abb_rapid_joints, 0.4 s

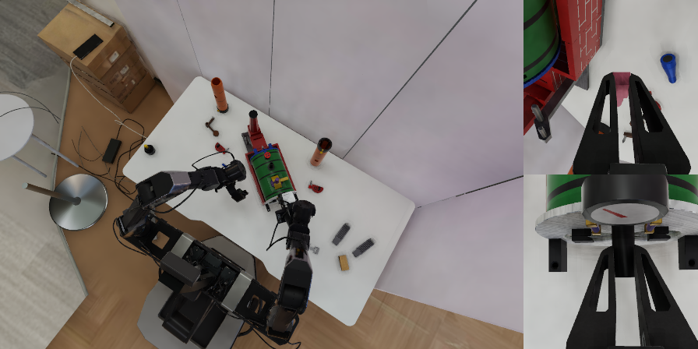R joints 20 116 -56 -9 23 -22, 385 -124 140, 43 56 -71, 78 -63 -3, 15. L joints -35 125 -78 18 14 87, 389 108 113, 47 -2 -88, -76 49 -42, 11. Camera 165 -159 1323, 22 14 -97, 53 -85 0
T_ROB_R: MoveAbsJ [19.8,116.5,-55.9,-8.7,22.8,-22.1], vmax, fine, tool0;
T_ROB_R: g_MoveTo 14.8;
T_ROB_L: MoveAbsJ [-35.1,125.1,-77.9,18.4,14.1,87.3], vmax, fine, tool0;
T_ROB_L: g_MoveTo 11.4;

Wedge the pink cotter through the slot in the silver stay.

T_ROB_R: MoveAbsJ [20.0,116.8,-56.2,-9.7,22.9,-22.4], vmax, fine, tool0;
T_ROB_R: g_MoveTo 11.2;
T_ROB_L: MoveAbsJ [-29.9,125.8,-88.1,18.7,4.6,64.3], vmax, fine, tool0;
T_ROB_L: g_MoveTo 0.0;
